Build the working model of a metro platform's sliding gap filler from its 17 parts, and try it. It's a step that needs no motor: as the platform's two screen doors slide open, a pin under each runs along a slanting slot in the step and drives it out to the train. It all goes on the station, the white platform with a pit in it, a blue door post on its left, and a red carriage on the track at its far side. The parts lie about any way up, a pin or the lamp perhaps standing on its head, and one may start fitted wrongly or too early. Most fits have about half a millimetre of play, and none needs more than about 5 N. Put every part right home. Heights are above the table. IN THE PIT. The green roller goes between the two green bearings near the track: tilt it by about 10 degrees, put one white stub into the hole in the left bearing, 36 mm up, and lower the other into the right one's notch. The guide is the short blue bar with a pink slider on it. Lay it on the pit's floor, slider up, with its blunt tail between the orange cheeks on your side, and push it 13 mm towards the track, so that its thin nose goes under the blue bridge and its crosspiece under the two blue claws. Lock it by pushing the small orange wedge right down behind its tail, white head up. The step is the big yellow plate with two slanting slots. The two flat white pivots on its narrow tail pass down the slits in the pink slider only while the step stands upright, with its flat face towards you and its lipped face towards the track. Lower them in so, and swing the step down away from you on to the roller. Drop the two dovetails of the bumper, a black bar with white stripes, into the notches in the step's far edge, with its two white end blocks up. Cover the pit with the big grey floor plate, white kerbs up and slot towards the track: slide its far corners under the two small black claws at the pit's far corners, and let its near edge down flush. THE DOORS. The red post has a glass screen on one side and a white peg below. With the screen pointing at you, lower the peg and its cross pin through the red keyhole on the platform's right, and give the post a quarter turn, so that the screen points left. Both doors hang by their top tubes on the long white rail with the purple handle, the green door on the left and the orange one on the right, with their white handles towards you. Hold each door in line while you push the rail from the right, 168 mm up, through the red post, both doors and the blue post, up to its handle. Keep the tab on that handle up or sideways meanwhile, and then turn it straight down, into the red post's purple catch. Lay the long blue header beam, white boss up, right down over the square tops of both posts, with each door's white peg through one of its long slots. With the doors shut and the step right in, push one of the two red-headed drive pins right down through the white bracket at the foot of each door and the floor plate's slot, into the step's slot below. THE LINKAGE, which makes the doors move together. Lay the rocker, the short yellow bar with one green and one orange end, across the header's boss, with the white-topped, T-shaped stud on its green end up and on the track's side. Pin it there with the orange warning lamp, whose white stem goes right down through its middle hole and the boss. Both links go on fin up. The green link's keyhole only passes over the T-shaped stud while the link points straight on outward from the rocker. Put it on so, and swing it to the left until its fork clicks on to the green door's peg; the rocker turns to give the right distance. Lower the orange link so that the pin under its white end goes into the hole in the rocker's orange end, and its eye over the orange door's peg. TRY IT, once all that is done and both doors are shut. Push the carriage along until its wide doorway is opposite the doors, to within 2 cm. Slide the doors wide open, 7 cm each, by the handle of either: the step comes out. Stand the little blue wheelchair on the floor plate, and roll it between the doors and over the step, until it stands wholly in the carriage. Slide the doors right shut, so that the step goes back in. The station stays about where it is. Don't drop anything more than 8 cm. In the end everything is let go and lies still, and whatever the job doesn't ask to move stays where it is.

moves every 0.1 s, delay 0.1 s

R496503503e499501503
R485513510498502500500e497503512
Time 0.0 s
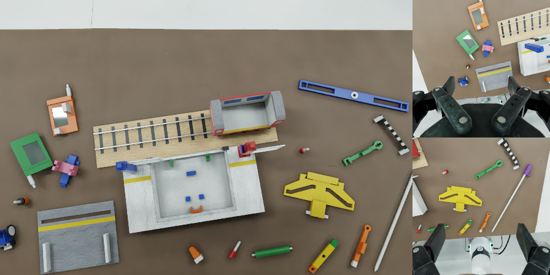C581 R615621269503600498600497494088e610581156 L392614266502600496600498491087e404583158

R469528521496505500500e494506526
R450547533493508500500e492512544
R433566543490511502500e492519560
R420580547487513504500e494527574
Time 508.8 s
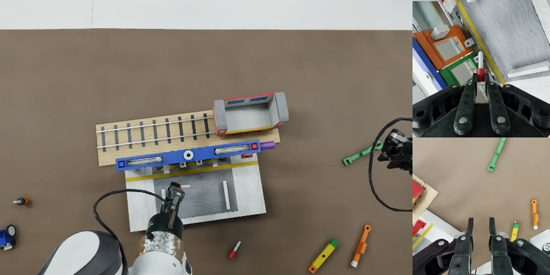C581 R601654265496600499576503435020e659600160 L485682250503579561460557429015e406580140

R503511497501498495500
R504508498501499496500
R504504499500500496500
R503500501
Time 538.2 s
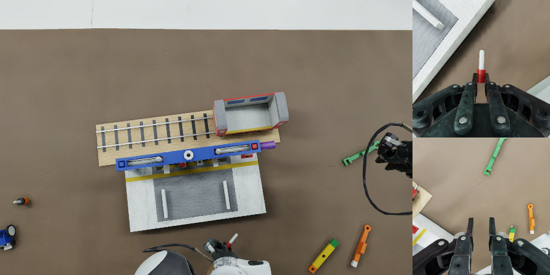C581 R602656264500600499578499437020e657598159 L517700211506599510574502432014e422583149

L463457555498528498490
L466457553498528498490
L469457551498528498490
L474462544499525497490
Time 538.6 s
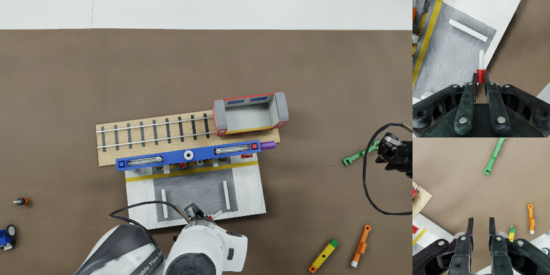C581 R602656264500600499578499437020e657598159 L504689230508599507553502415014e417582148

L479466538499522497490
L487474526499517497490
L492480518498513497490
L499487508498509497490
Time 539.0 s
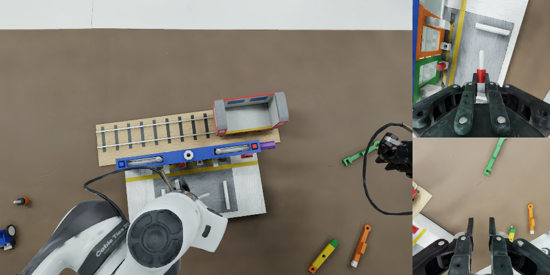C581 R602656264500600499578499437020e657598159 L495680243509599506533502406014e415582150

L504492503498506497490
L506495500498504497490
L507497499498503497490
L507497498498502497490
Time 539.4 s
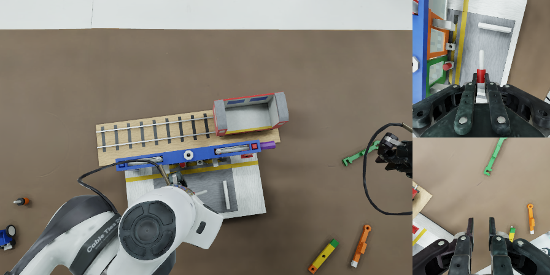C581 R602656264500600499578499437020e657598159 L494678244509599505530502405014e415582150

L507497499498502497490
L505497499498502498490
L503498500
L502500501
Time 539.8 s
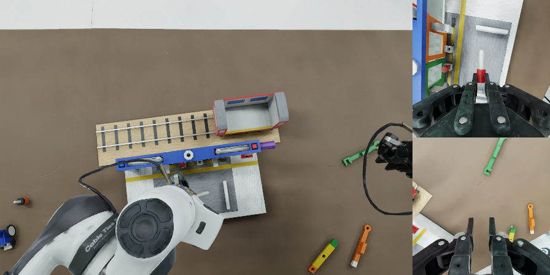C581 R602656264500600499578499437020e657598159 L495677243511599504529500404014e415582150

L502501501
L502502500
L502502500
hold
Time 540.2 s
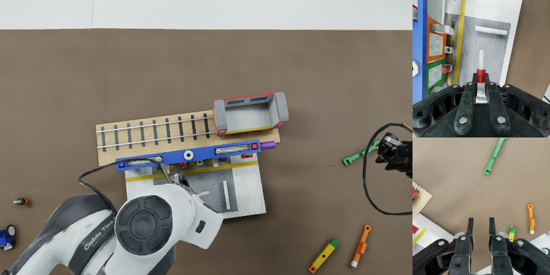C581 R602656264500600499578499437020e657598159 L496677243512599503528500404014e415582150

hold
hold
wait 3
L500501502505505501490
L501502504510510502490
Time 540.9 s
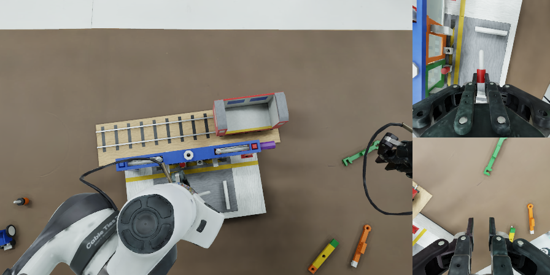C581 R602656264500600499578499437020e657598159 L496678244512599503528500404014e416582151

L501504509519520506490
L500507512526527509490
L500509510530533513490
L499508508531535515490
